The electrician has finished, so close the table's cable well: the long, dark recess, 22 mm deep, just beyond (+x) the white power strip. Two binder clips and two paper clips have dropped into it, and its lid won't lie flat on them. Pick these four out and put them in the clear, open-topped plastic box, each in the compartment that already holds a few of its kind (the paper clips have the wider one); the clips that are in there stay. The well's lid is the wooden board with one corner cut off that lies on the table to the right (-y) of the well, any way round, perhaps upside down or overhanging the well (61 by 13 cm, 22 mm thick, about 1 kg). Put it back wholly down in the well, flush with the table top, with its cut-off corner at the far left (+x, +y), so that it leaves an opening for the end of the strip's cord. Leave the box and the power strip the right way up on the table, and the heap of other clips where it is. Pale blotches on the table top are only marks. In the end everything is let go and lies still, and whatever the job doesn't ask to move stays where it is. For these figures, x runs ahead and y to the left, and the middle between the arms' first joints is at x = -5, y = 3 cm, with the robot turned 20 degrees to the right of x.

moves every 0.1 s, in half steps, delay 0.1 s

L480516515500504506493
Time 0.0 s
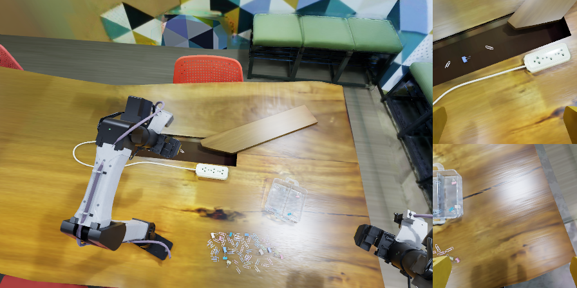C560 R612669269520589541589500454094 L456670351522588543589500454094

L461532533500508513493
L448546546500512517500
L465538533498514513500
L464536532500516513493
L460536537501518515493
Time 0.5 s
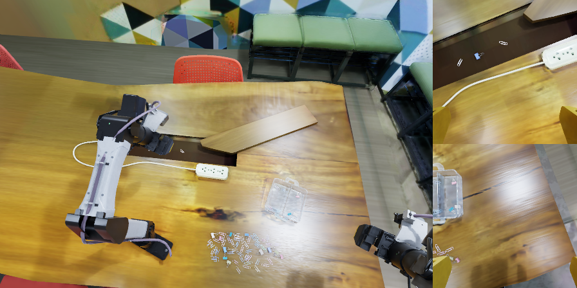C560 R612669269520589540589500454094 L448676357516590541588506452086

L450544545499518515500
L467536533498516511500
L467536533498518511492
L460536537500518513492
L450546545499518515500
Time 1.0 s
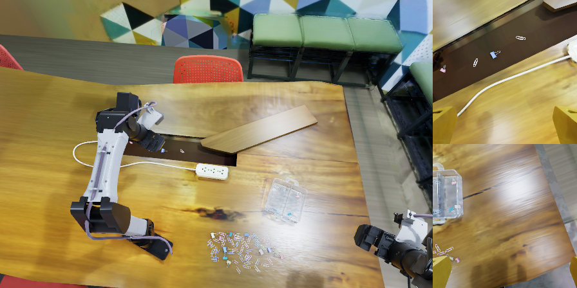C560 R612669269520589540589500454094 L439683365511591539583513446075

L466540531498516511500
L464538532496516512493
L456538537496518514493
L444546547497518516500
L460530537500514513500
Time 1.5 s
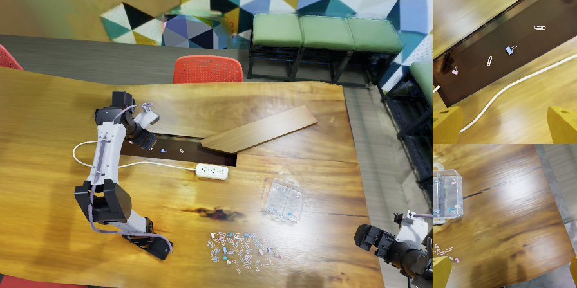C560 R612669269520589540589500454094 L429692372507593535578517439067

L462524537500516513493
L456526543500516513493
L443534554498518513500
L458520544502514512500
L459514546502516512493
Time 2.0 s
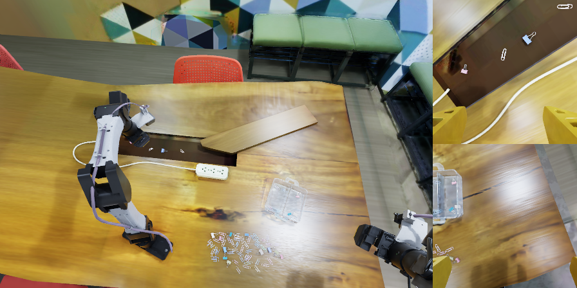C560 R612669269520589540589500454094 L420702379503596529571518432061

L453512553504518511493
L443524560501518515500
L456520543501514510500
L456518545501516510492
L453516553502516512492
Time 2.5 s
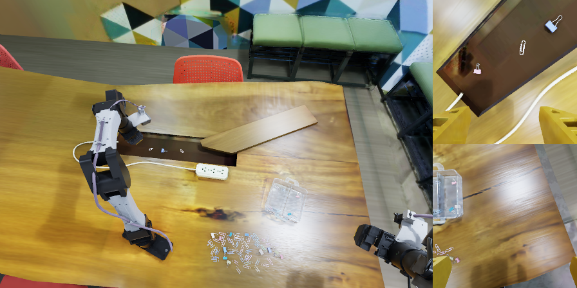C560 R612669269520589540589500454094 L411710386500597525564520426052

L441526561500518513500
L456522545500514511500
L456524543499516509493
L451522549499516509493
L443532556497518510500
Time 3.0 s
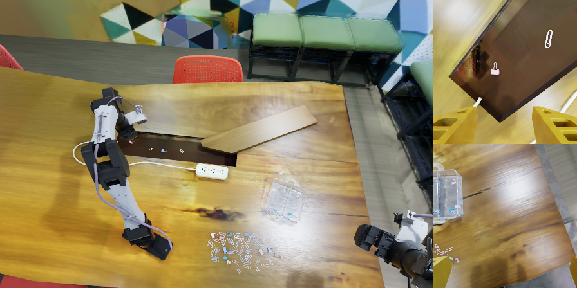C560 R612669269520589540589500454094 L402716394496597523556521420042

L459526535496514508500
L464534530494514506495
L466534531493514505495
L464544536493512505500
L471538525492510503500
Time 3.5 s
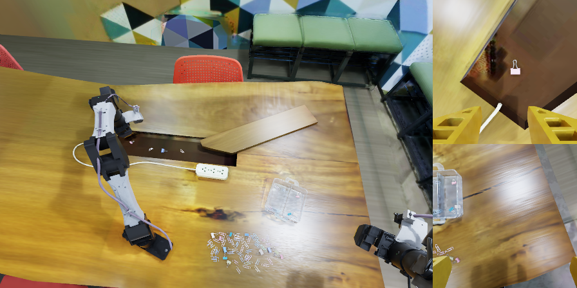C560 R612669269520589540589500454094 L394725401495598518549518415036

L481534513494506500500
L491524510496504499500
L494522508
L496524508497502499500
L497522503
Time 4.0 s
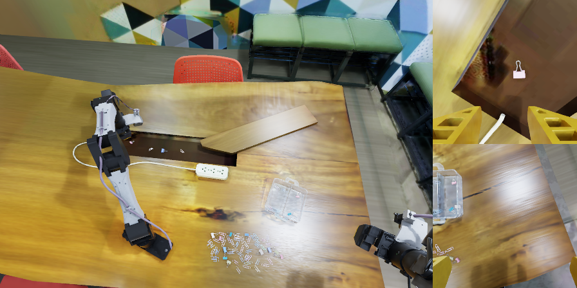C560 R612669269520589540589500454094 L391732402495599512547513412036

L498522505497502499500
L497522503496502499500
L497526503
L496522506497502499500
L496512508
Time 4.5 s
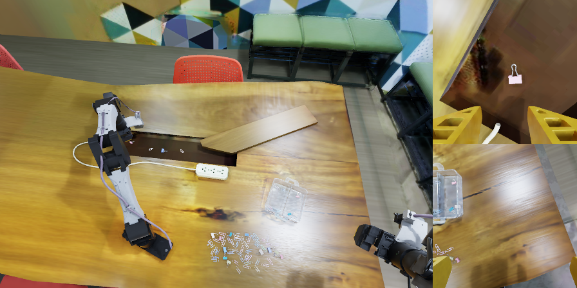C560 R612669269520589540589500454094 L391737402496600509546510412036

L496506508
L496502508
L497500510
L497500510
L497500510
L497500510
L497500510
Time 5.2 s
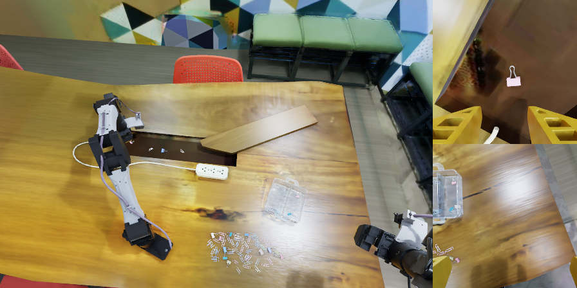C560 R612669269520589540589500454094 L391738402496600508546509412036

L496500508
L498500505
hold
hold
hold
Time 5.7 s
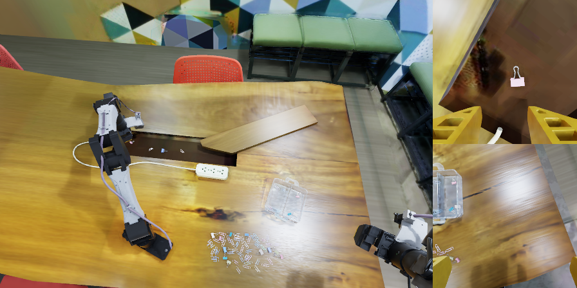C560 R612669269520589540589500454094 L391738402496600509545509411036

L500506500499498498500
L502512499497494497500
L501516497497494497500
L502512499497494497500
L502512495497492497500
L503514497497490497500
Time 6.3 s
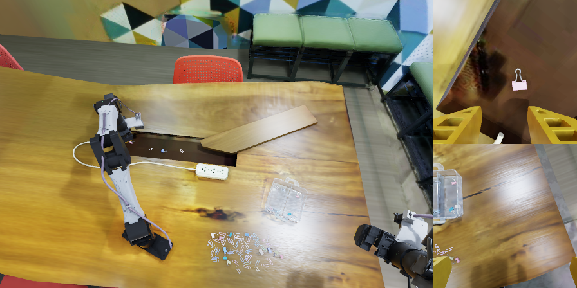C560 R612669269520589540589500454094 L391740403496600508546508411036

L504518494497488497500
L504516494497490497500
L504518492495490498500
L506522492494490496500
L506526492494490496500
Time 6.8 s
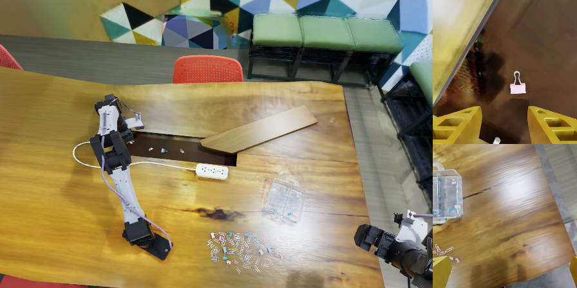C560 R612669269520589540589500454094 L391742402497600506549507413036

L504518494495492498500
L504516494497492497500
L504516494497492497500
L504518492495492498500
L504518492495492498500
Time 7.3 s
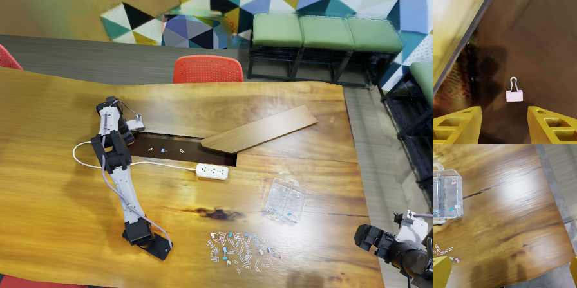C560 R612669269520589540589500454094 L391745402497600504551504414036

L504520492495494498500
L504518492495494498500
L506518492495494498500
L504516492497494497500
L506516492495496498500
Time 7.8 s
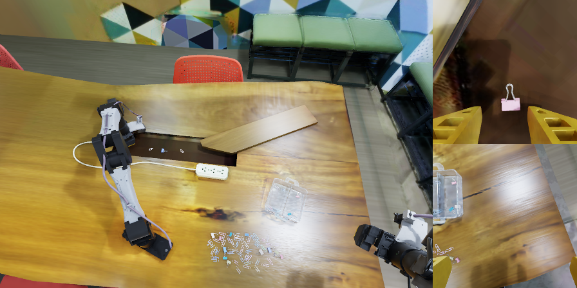C560 R612669269520589540589500454094 L391748401498600501552502414036

L505520490495496498500
L505524490495496498500
L505520490495496498500
L507522489495496498500
L506526487492496496500
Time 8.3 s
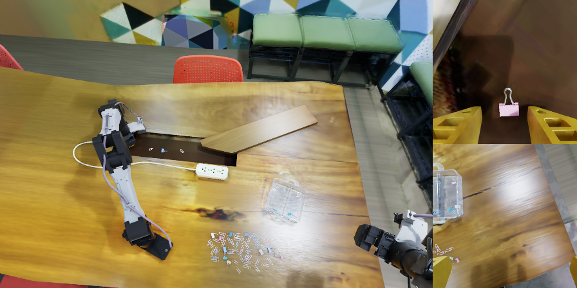C560 R612669269520589540589500454094 L391750401499600500552501414036

L506530487492496496500
L506528487492496496500
L500500500500500500500
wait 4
L500498500
L500498500500500500464
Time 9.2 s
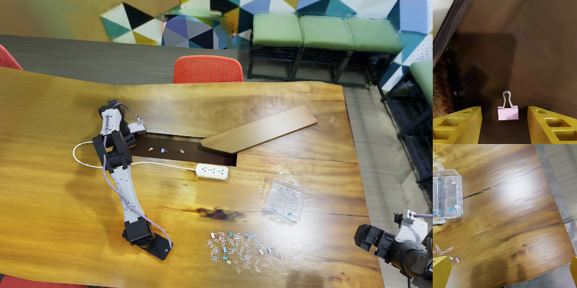C560 R612669269520589540589500454094 L391751400499600500552500414036

L500498500500500500464
L500498500500500500487
L500498500500500500487
L500498500500500500487
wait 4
L498452507510500505490
L495406515522500507490
L501362515531500510490
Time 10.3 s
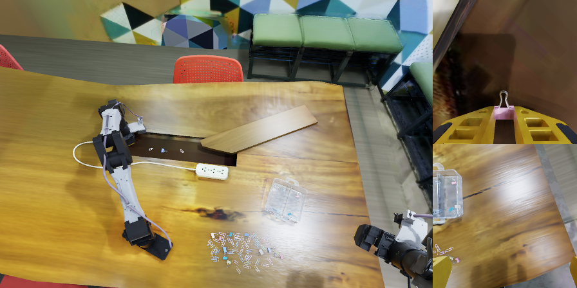C560 R612669269520589540589500454094 L391750401499600500552501414013

L506324517538502512490
L508358510531502510490
L532404493521504505490
L557448474513508502490
L579458464511510500490
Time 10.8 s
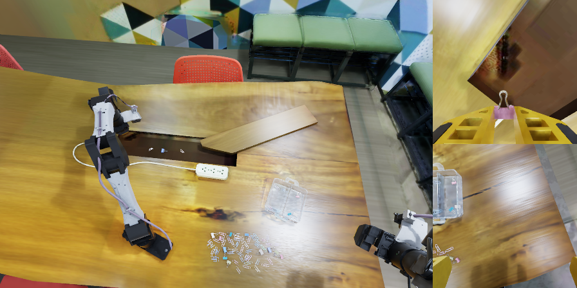C560 R612669269520589540589500454094 L391727403492598519551520416013

L568452476511508500490
L570452476513508500490
L572466469512508498490
L589480456508510497490
L574478468507508495490
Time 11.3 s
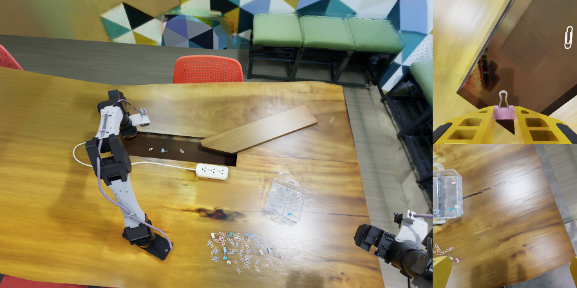C560 R612669269520589540589500454094 L403724398493597524544524413013

L575476467507506495490
L576478463509506495490
L589480456509508495490
L573478466509506495490
L570480465509506495490
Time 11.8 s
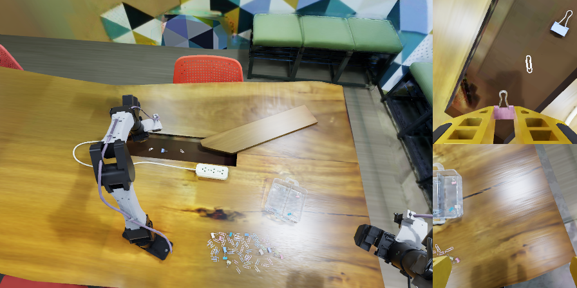C560 R612669269520589540589500454094 L418723392496597526537525411014

L575484461509506495490
L587486453507508495490
L570484463507504495490
L568484464507504495490
L571488460507504495490
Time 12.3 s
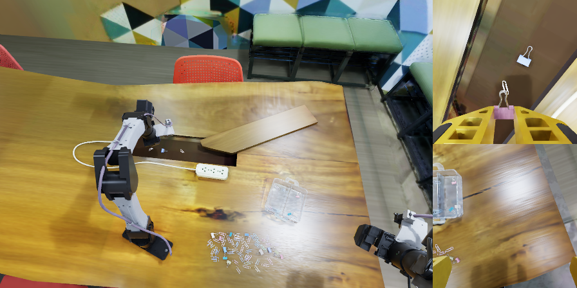C560 R612669269520589540589500454094 L432723387500596529531527409014

L583488452506508494490
L563486461507504495490
L561486462507504495490
L568490459507504495490
L580492451506506494490
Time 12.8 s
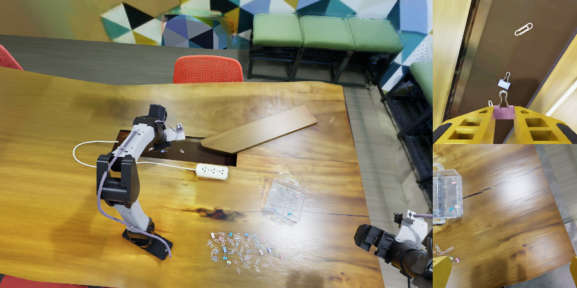C560 R612669269520589540589500454094 L446722381504595531526529408014

L560490460507502495490
L556490461507502495490
L562490459507502495490
L574492451505506496490
L556492459505502496490
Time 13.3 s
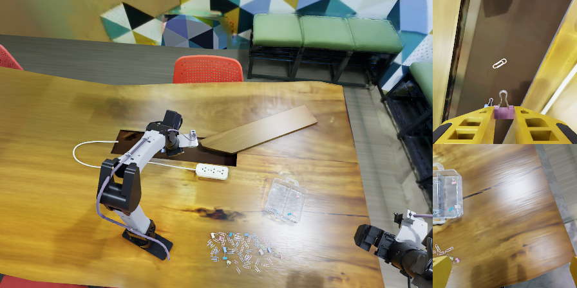C560 R612669269520589540589500454094 L461722374508594532520530407014

L554492460504502494490
L558492459506502494490
L572492451506506494490
L554492460504502494490
L552494461504502494490
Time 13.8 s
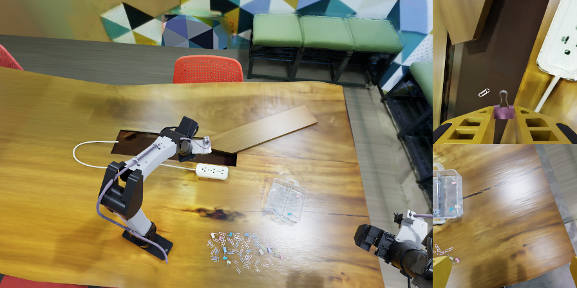C560 R612669269520589540589500454094 L475722368513594532513531406014

L556494459506502494490
L572494451506506494490
L551494459504502494490
L548494462502502495490
L554494462504502494490
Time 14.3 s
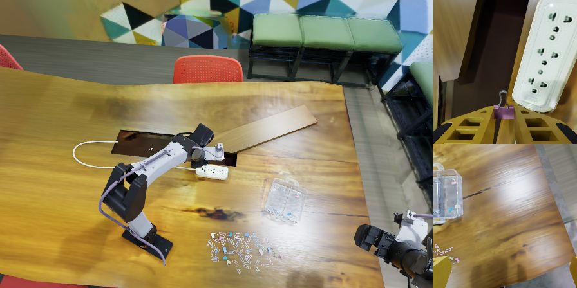C560 R612669269520589540589500454094 L488722362518593533508532406014

L571494456504506492490
L556496468504502494490
L556498472502502495490
L565496473504502492490
L582492467503506490490
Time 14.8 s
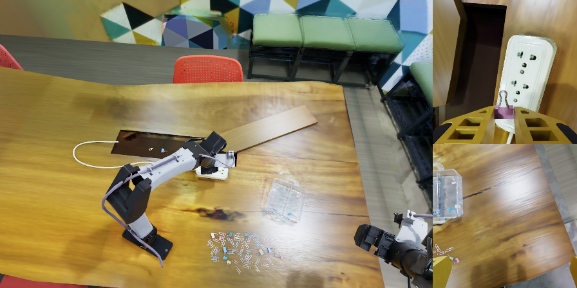C560 R612669269520589540589500454094 L500722354522592532503532405014

L564488476504504492490
L564488476504502492490
L569488474503504490490
L584488467503506490490
L565490473503504490490
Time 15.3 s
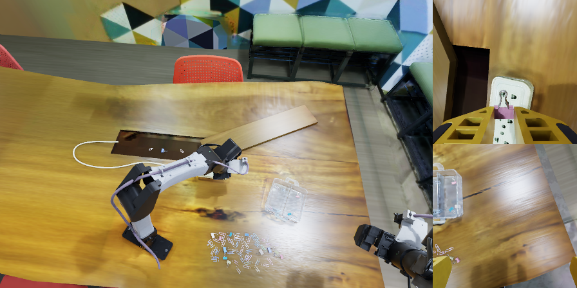C560 R612669269520589540589500454094 L514722348527591530497532405014

L565490473503504490490
L569490472503504490490
L583488465502506489490
L564490471501504491490
L564488471501504491490
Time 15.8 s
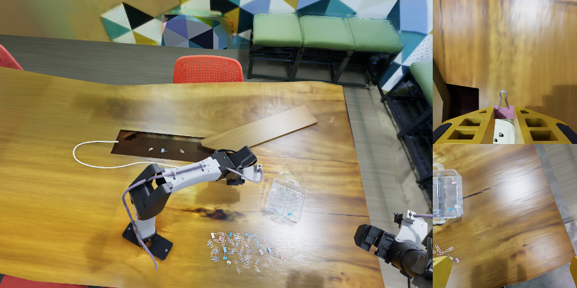C560 R612669269520589540589500454094 L528723342533590528492532406014

L570488471501504491490
L584490460500508489490
L563492467499506492490
L560492466499506492490
L568490465499506492490
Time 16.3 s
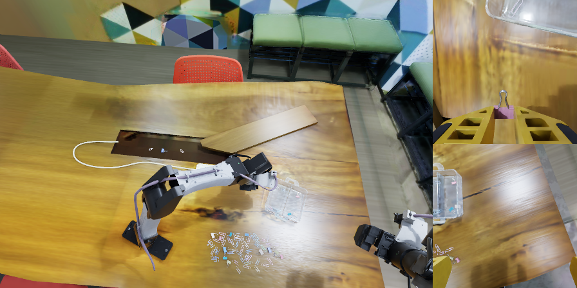C560 R612669269520589540589500454094 L542723336537589526487533406014

L582490456497508491490
L563494461498506494490
L559496462496506495490
L565494460495508493490
L579494453495510491490
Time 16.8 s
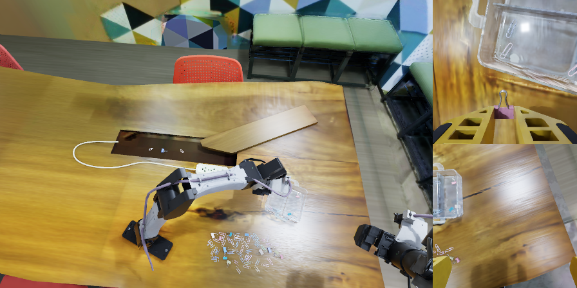C560 R612669269520589540589500454094 L556722331542588524483533407014

L561496457495508493490
L561498455494508494490
L565498456494510496490
L578498451494512494490
L559500456494508496490
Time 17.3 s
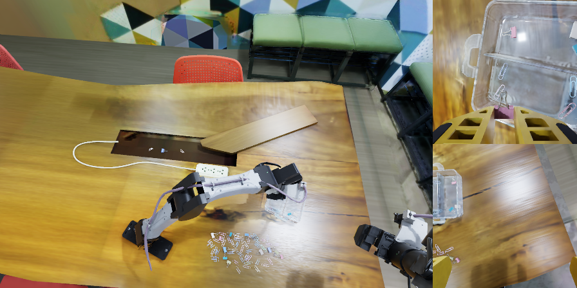C560 R612669269520589540589500454094 L570723325546587519477533408014

L553520458493508498490
L549532464492506501490
L549542464492506503490
L533534467492506503490
L520528472494504502490
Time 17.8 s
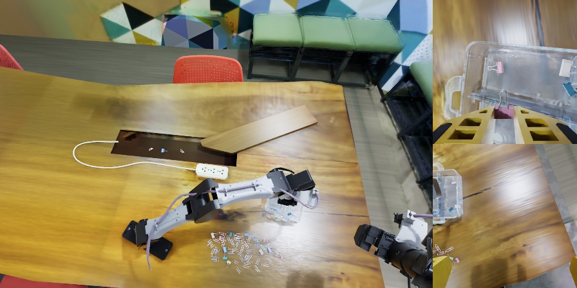C560 R612669269520589540589500454094 L580729320546588514472529409014

L510522480497502503490
L507522485497500503490
L505526483
L503524484497500503490
L502520482497500503490
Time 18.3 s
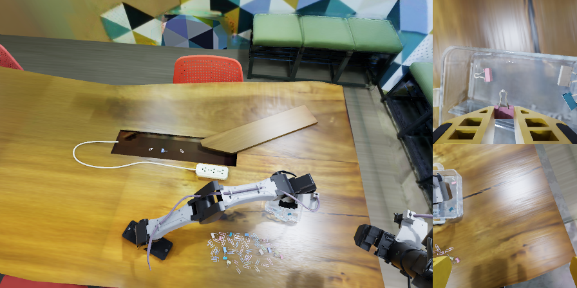C560 R612669269520589540589500454094 L581735319543589513470527409013

L503522484497500503490
L505520483
L505516483497500503490
L505510483
L505508483
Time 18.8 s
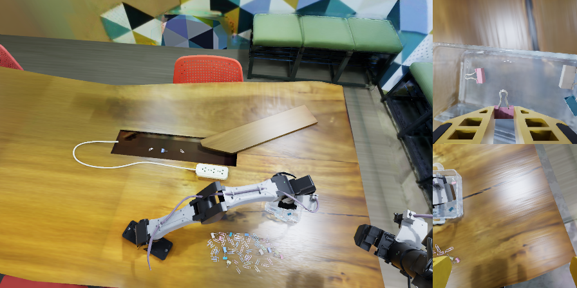C560 R612669269520589540589500454094 L581739319541590512469526408014

L503506484
L501506485
L500506483
L500506483
L500506483
L500506483
L500506483
L500506483
L499506485
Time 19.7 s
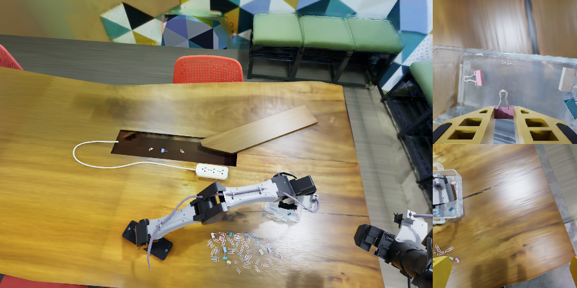C560 R612669269520589540589500454094 L582739318541590512469526408014

L499506492
L497506497
L496506499
L497506499
L496506499
L496504501
L496506499
L496506501
L496506501
L497504499
L496504501
L498504501
L497504499
L498504501
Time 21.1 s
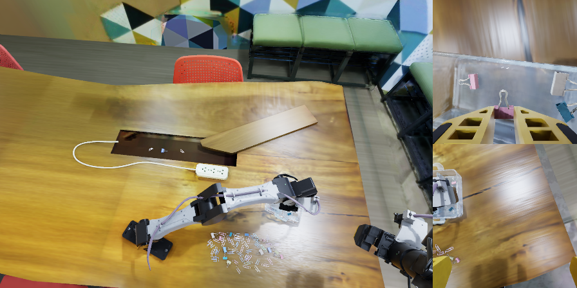C560 R612669269520589540589500454094 L582739317541590511469525408014

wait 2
L498458501502500493490
L500414500503500484490
L481392481505510490490
L468364464508522493490
L456380446511532500490
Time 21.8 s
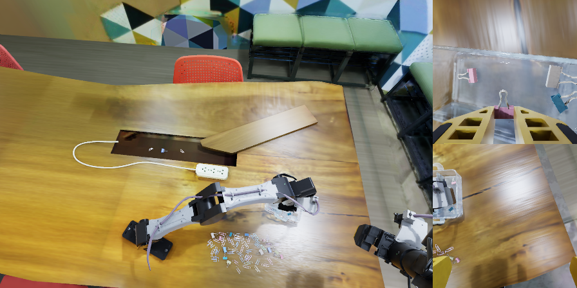C560 R612669269520589540589500454094 L580735316540591511468525409014

L450414435510540509490
L441452434508544518490
L438472439509544520490
L439474441509544520490
L439464441507544519490
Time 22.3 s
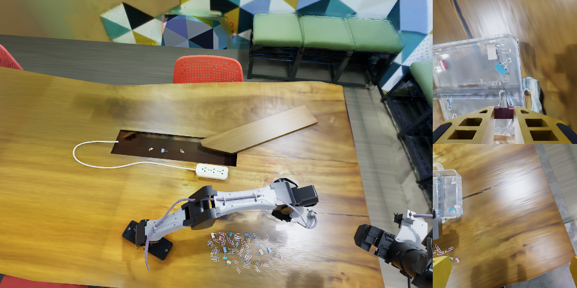C560 R612669269520589540589500454094 L569728303529596505445521419014

L443464441506544517490
L445474445504544518490
L451500456503538520490
L460518470502530518490
L467526480500522517490
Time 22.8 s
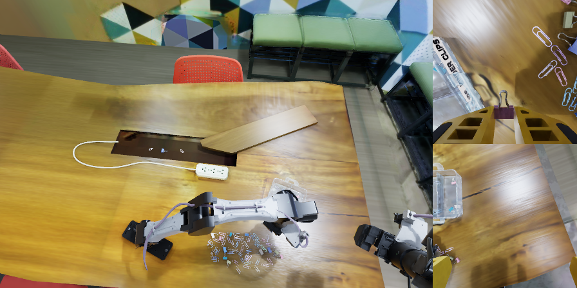C560 R612669269520589540589500454094 L558729291512599502424511435014

L473536490500514517490
L479542495499510515490
L484546497498508513490
L486536496500506511490
L486530496499506509490
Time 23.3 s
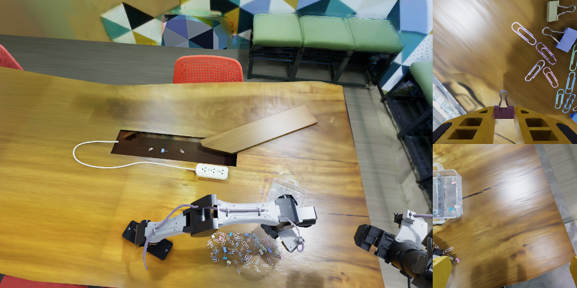C560 R612669269520589540589500454094 L555735290505600501420505440014

L486528496499504509490
L486528496500504511490
L487530498500504511490
L490528497499504509490
L495512498499504504490
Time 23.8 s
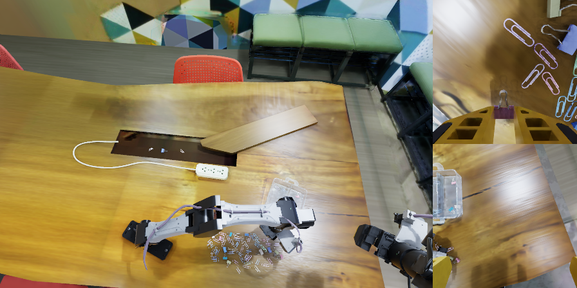C560 R612669269520589540589500454094 L553740289500600501420501440014

hold
L499496498
L499496498
L499496498
L499496498
L499496498
L499496498
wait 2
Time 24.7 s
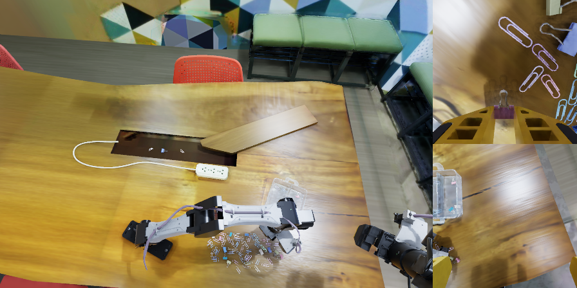C560 R612669269520589540589500454094 L553741289498600501420499441014

hold
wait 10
L506454500500500487490
L511410500501500478490
L492380488500494470490
L474366475498488465490
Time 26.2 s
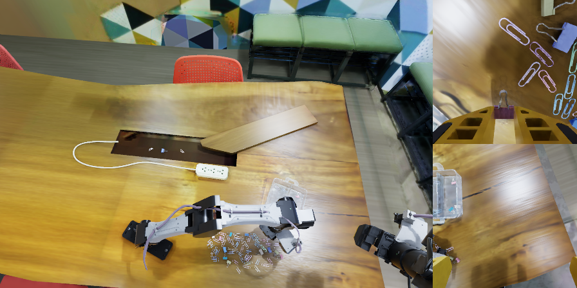C560 R612669269520589540589500454094 L553736289502600501419502441014

L448406461497482473490
L433454454495476485490
L427494456492472496490
L424516459492470501490
L425518463492468501490
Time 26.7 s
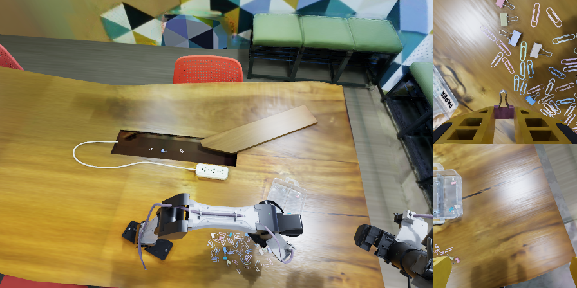C560 R612669269520589540589500454094 L543722280517599500425513436014

L433512466494470500490
L446528474496474506490
L461544484498478511490
L467556490499480515490
L478542497500486511490
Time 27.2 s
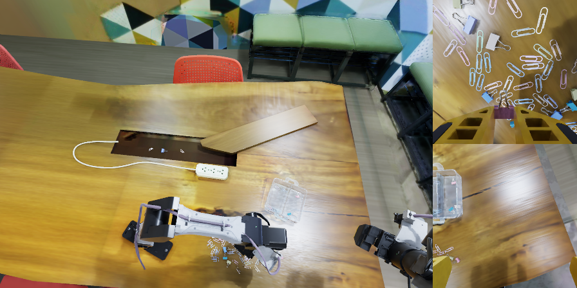C560 R612669269520589540589500454094 L531727274512599499432508427013

L485548499500490513490
L488552502501492515490
L488558502503492514490
L488550502502494512490
L489542504501494510490
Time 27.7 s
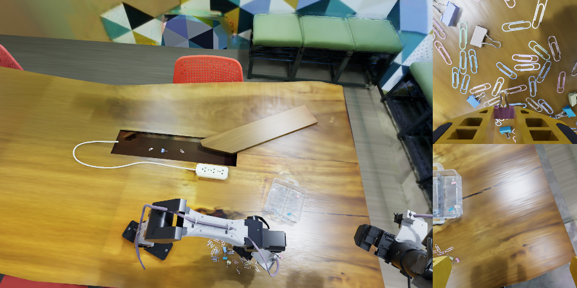C560 R612669269520589540589500454094 L529733273506600500434504425014

L489542504502494512490
L489542504502494512490
L489542504501494510490
L491538503501496510490
L493530505503496508490
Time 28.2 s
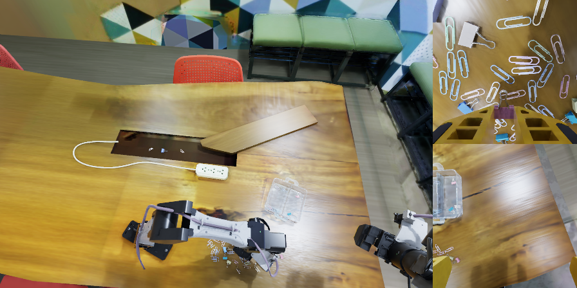C560 R612669269520589540589500454094 L528737273502600500435501424014

L493528505502496506490
L495520504501496504490
L495518504501496504490
L495518504501496504490
L495518504501496504490
L495518504501496504490
L495518504501496504490
L495518504501496504490
L495514504
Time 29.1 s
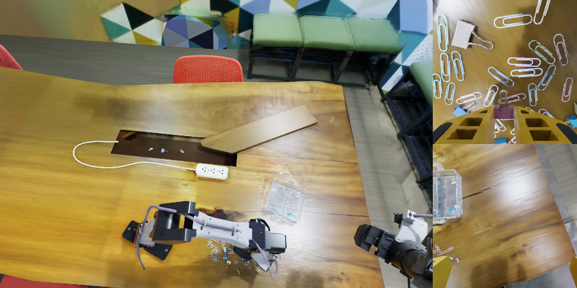C560 R612669269520589540589500454094 L528739273500600500435500424014

L495508504
L497506503
L497506503
L497506503
L497506503
L497506503
L497506503
L497504503
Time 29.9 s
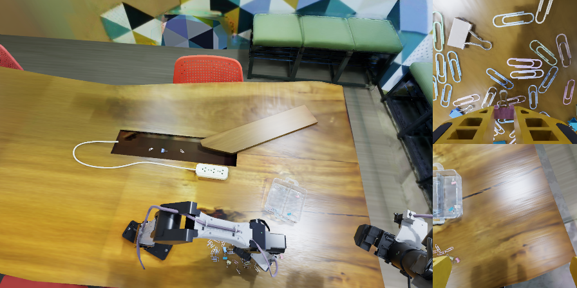C560 R612669269520589540589500454094 L527740273499600500436500424014

hold
hold
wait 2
L501500502502498499514
L501498502502498499511
L501498502502500499508
